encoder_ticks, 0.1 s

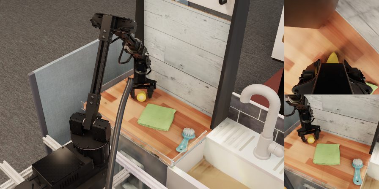R joints 25 32 15 0 43 -21, 315 142 18, 0 -1 -100, 70 -71 1, 45. Camera -386 -577 778, 56 57 -60, 71 -70 0
2327,2416,2214,2046,2541,1814,45

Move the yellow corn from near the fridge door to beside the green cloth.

2327,2416,2214,2046,2541,1814,49
